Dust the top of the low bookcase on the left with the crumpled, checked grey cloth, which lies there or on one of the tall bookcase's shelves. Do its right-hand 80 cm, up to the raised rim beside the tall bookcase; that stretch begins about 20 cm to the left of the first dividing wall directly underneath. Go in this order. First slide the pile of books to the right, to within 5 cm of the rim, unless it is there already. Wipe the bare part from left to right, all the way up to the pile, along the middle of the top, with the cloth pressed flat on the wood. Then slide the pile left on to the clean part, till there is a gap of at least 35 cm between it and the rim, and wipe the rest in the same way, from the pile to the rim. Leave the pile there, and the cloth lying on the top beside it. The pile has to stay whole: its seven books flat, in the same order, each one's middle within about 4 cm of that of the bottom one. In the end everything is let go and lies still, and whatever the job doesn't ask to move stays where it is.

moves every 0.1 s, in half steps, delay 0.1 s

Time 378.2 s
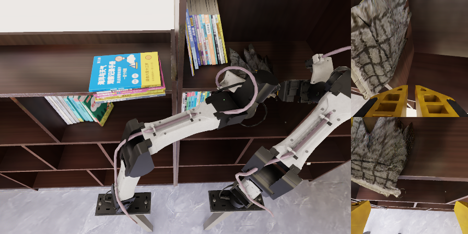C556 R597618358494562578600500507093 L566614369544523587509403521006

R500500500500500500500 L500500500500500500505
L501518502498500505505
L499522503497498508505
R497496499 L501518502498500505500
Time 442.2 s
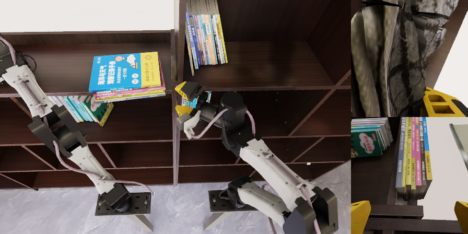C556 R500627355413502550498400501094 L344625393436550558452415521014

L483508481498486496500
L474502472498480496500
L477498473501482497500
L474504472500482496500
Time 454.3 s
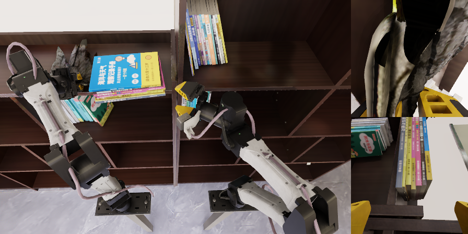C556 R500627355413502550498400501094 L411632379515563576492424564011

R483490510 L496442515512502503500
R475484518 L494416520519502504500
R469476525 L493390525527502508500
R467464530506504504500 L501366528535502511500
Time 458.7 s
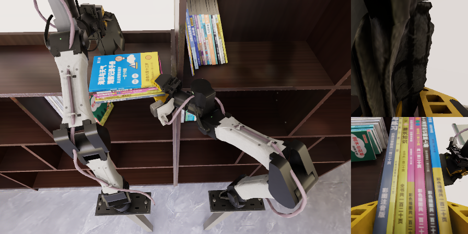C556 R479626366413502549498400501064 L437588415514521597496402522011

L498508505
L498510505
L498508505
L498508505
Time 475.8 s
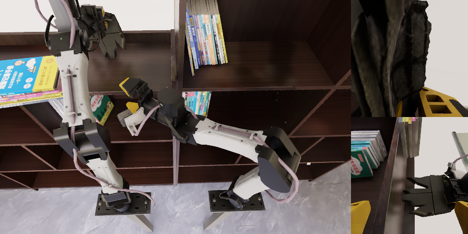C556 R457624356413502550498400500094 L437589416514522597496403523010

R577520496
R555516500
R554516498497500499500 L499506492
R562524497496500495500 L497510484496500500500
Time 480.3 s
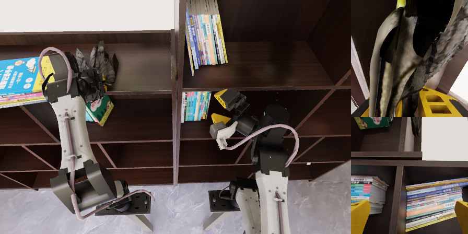C556 R530626346428509568494400507094 L432632378510562578487424563010

L498512501
L498512501
L498512501
L498512501
L498510501
L498510501
L500508500
L500508500
L500508500
L500506500
L500506500
L500506500
L500506500
L499506498
L499506498
L500506500
L504508500496498500500
L511508500493498499500
L524508500488498499500
L534504502486498498500
L556502504488498497500
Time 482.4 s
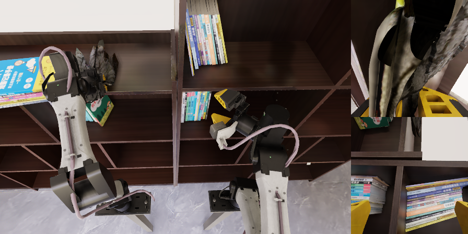C556 R530626346428509568494400507094 L433632378510564576488425565010

L573502503492500497500
L590504502495500493500
L597508501494500492500
L575508495494498492500
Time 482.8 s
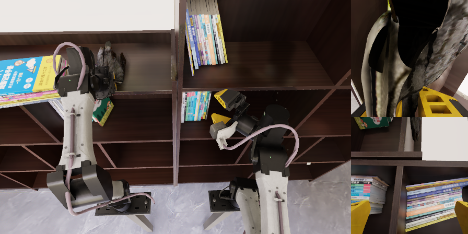C556 R530626346428509568494400507094 L443633380509567574490427567010

L574508494494496492500
L585508495496498491500
L576506493495500489500
L577508492495500489500
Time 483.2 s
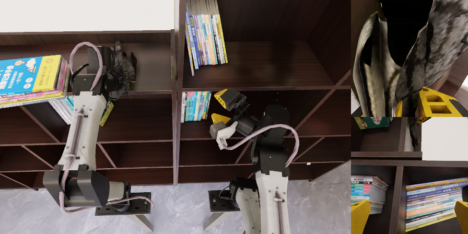C556 R530626346428509568494400507094 L453633381508567574490427567010

L587506494495500489500
L580506493495502489500
L582506497495500489500
L589502498495500489500
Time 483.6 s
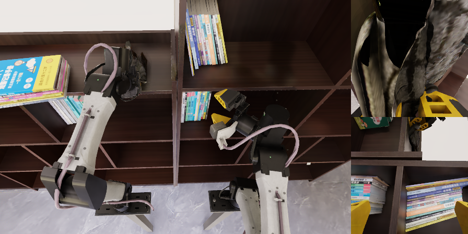C556 R530626346428509568494400507094 L463633380507567574490427567010

L582498497497502488500
L580500497497502488500
L581502495497502488500
L578498494497504488500
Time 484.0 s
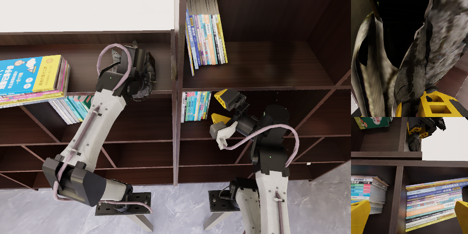C556 R530626346428509568494400507094 L472633381506567574489427567010

L572500494496504486500
L567500494496506486500
L567502492494508487500
L561504490494508487500
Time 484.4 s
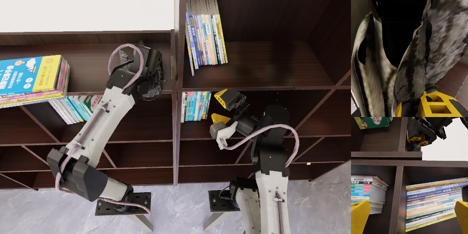C556 R530626346428509568494400507094 L479633382505567574488426567010

L557506490494508487500
L556506488492510488500
L559506489492510488500
L559506489492510488500
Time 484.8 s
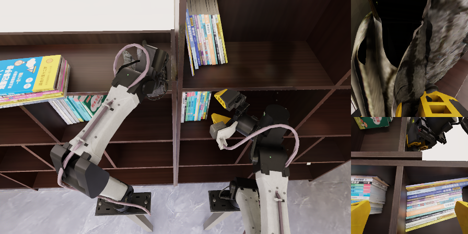C556 R530626346428509568494400507094 L482633382504566575488426566010

L551506486492510488500
L548506485492510488500
L551506486492512488500
L551506486492512488500
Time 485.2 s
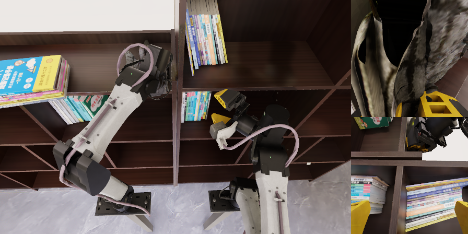C556 R530626346428509568494400507094 L484633383503566575488426566010

L548506485492512486500
L548506485494514485500
L548506485494514485500
L548508485492514486500
L547508483492514486500
L548508485492514486500
L548506485494514485500
L548506485494514485500
L548508485492514486500
L547508483492514486500
L548508485492514486500
L548506485494514485500
L500500500500500500500
L500500500
L504502498
L507500497
L507496497504504498500
L505492498511504500500
L503484497524506500500
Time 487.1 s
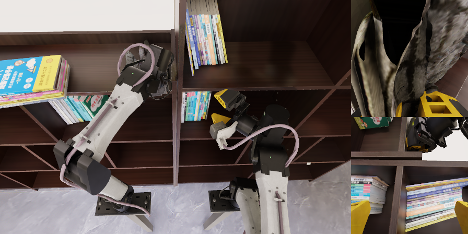C556 R530626346428509568494400507094 L484633383502566575488425565010

L500476496533508501500
L499468492538510503500
L495462489542510506500
L497462488536508506500
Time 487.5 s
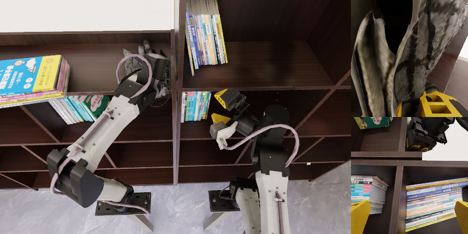C556 R530626346428509568494400507094 L483631385504551586488415551010

L496462486527506506500
L499466487518504505500
L499466487514504502500
L501468488511502500530
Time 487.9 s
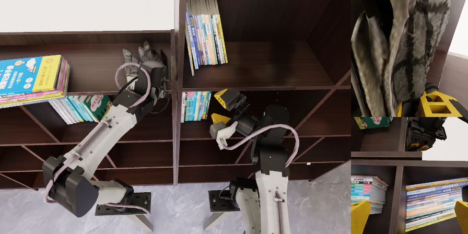C556 R530626346428509568494400507094 L483630385505542591491410542010

L503468488510502498530
L505476487505504498516
L508490488
L508492488
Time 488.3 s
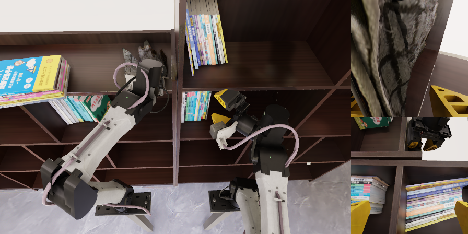C556 R530626346428509568494400507094 L482626385504537593490408537038

L506492489
L506488478
L505484463
L504478444
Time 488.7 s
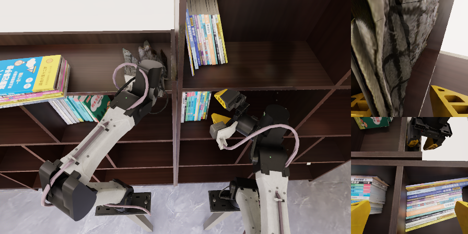C556 R530626346428509568494400507094 L482627383505538592492408538039

L499472433
L488454429505500496500
L475426430509500490500
L457382432511502484500
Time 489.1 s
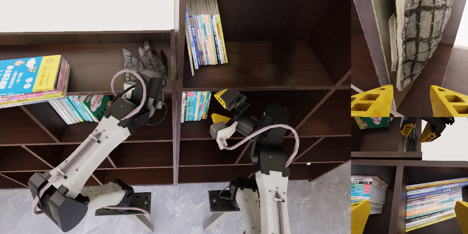C556 R530626346428509568494400507094 L481631371506547588500412547039

L446342432513506479500
L465352456520506476500
L464358459519510478500
L460372450509514485500
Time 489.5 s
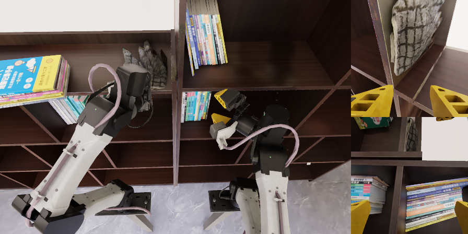C556 R530626346428509568494400507094 L474618361508550586498414551039

L465376456511514486500
L482384464518516486500
L497418477517514488500
L503436488517510490500
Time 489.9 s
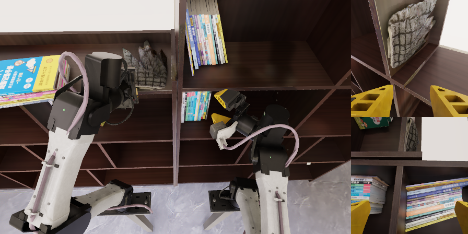C556 R530626346428509568494400507094 L467606354513552584497415553039

L505450496516508493500
L500452496516504493500
L498450495516502493500
L498450495516500493500
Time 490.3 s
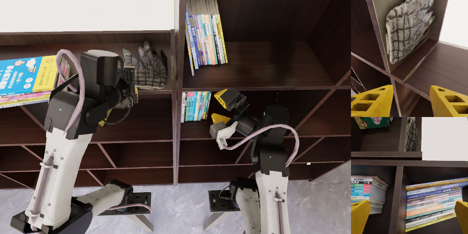C556 R530626346428509568494400507094 L468605354516552584498415553039

L496456495515500494500
L497472497511500495500
L498484496505500498500
L499494498
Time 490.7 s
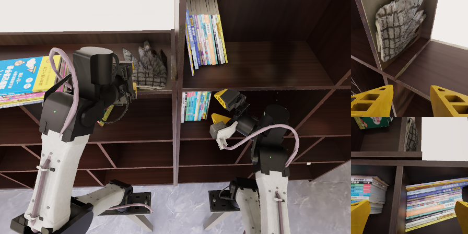C556 R530626346428509568494400507094 L468601354518547586495413549039

L500496500
hold
hold
hold
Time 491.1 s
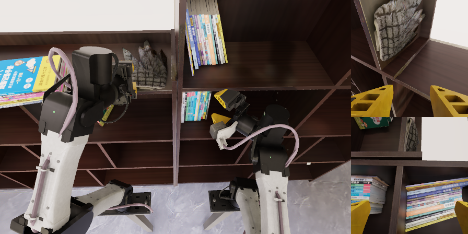C556 R530626346428509568494400507094 L468600354518547587495413548039

hold
hold
hold
hold
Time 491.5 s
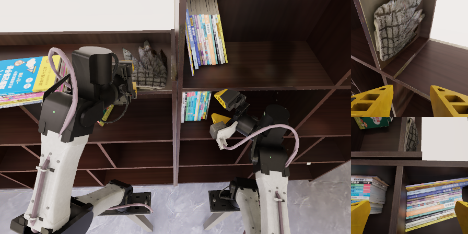C556 R530626346428509568494400507094 L468600354518547587495413548039

hold
hold
hold
hold
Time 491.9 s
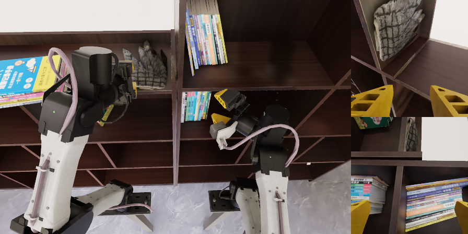C556 R530626346428509568494400507094 L468600354518547587495413548039

hold
hold
hold
hold
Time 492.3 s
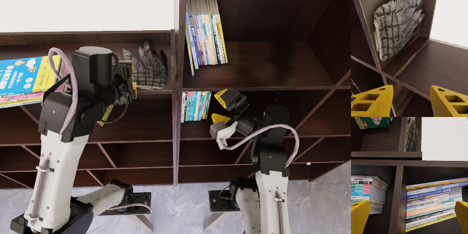C556 R530626346428509568494400507094 L468600354518547587495413548039

done
